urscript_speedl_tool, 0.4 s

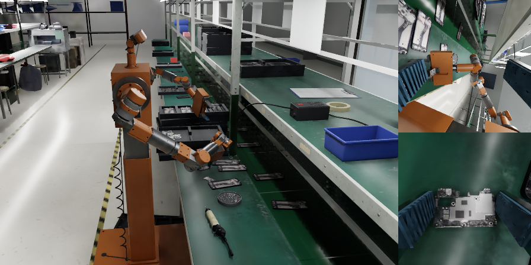R 26 882 1847, -24 84 48, 89 0 45, 65. L 59 611 2013, 46 35 -82, 21 -94 -28, 87. Camera 899, 0 34 94, 100 0 0

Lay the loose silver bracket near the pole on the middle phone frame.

speedl(in_tool([0.017, 0.000, -0.023, 0.00, 0.00, 0.00]), a=5) # right
rq_move(183) # right
speedl(in_tool([0.000, 0.000, 0.000, 0.00, 0.00, 0.00]), a=5) # left
rq_move(0) # left
